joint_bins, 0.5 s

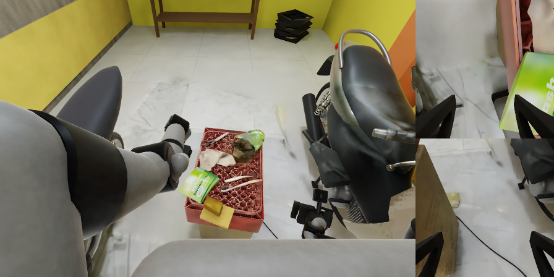R joints 26 5 18 -83 2 2 -7, 437 -333 611, 79 -21 -57, -25 -97 0, 89. L joints -27 -14 16 -41 -46 53 -33, 584 176 706, 17 -6 -98, -31 -95 0, 59. Torso joints 655. Base. Camera 65 58 1380, 69 0 -72, 0 -100 0

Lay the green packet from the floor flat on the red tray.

131 128 128 119 128 133 128 255 124 130 131 127 122 128 120 171 123 128 128 128
